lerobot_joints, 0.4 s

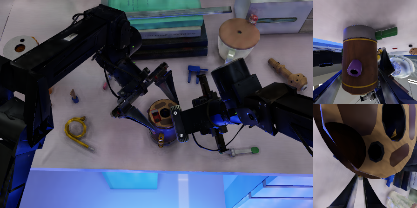R joints 30 96 55 -18 -13 -79, 323 -83 36, 31 43 -85, 85 27 45, 12. L joints -24 141 120 -89 54 -65, 303 -8 85, -58 -65 -50, 75 -66 -1, 72. Camera 6 3 682, 48 1 -88, 0 -100 -1
{"right_j1.pos": 30.2, "right_j2.pos": 96.1, "right_j3.pos": 54.9, "right_j4.pos": -17.6, "right_j5.pos": -13.2, "right_j6.pos": -79.4, "right_grip.pos": 14, "left_j1.pos": -24.1, "left_j2.pos": 141.4, "left_j3.pos": 120.1, "left_j4.pos": -89.0, "left_j5.pos": 54.4, "left_j6.pos": -65.0, "left_grip.pos": 83}

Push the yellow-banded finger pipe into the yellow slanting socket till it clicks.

{"right_j1.pos": 30.5, "right_j2.pos": 97.6, "right_j3.pos": 57.1, "right_j4.pos": -18.1, "right_j5.pos": -13.0, "right_j6.pos": -79.2, "right_grip.pos": 6, "left_j1.pos": -24.2, "left_j2.pos": 141.4, "left_j3.pos": 120.2, "left_j4.pos": -89.0, "left_j5.pos": 54.2, "left_j6.pos": -65.0, "left_grip.pos": 36}
